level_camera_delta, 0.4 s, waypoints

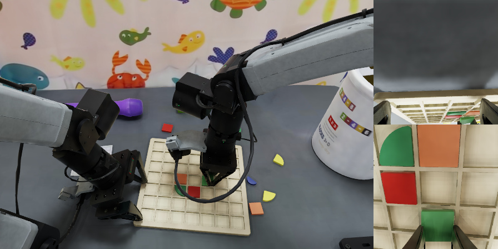R 85 497 346, -5 99 -12, 8 12 99, 24. L -64 500 292, 53 85 2, 2 -3 100, 79. Camera 521, 5 70 71, 100 -6 0

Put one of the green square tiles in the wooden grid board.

R498500504500500500495 L483520485497502512501
